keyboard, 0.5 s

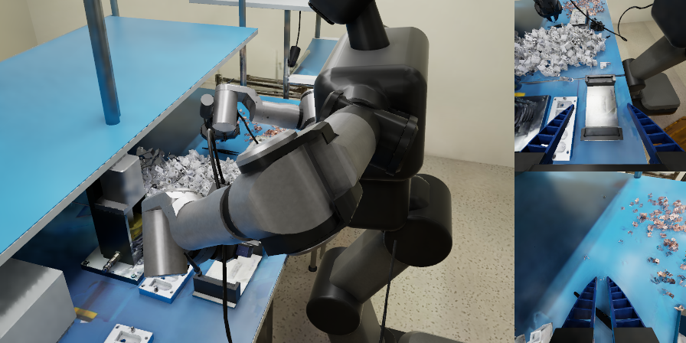R -132 738 1357, -16 71 68, 98 5 18, 18. L -70 643 732, 27 67 69, 93 0 -37, 102. Camera 755, 0 54 84, 100 0 0

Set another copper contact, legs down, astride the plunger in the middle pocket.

R> d1 f5 e1 x1
